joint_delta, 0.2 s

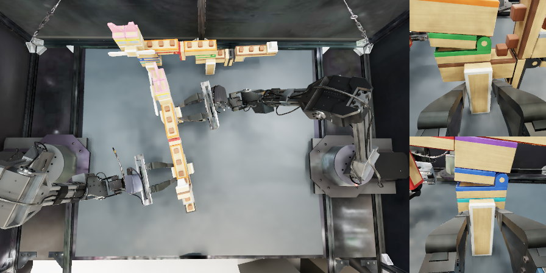R joints -35 39 22 -51 -70 21, 165 62 79, -22 97 1, 97 22 -1, 30. L joints -23 21 64 -36 -74 5, -23 85 65, 23 -96 -18, -97 -23 -2, 31. Camera 0 0 850, 11 -2 -99, 0 -100 2

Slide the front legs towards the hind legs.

R522490519498499490470 L529494508505499494469
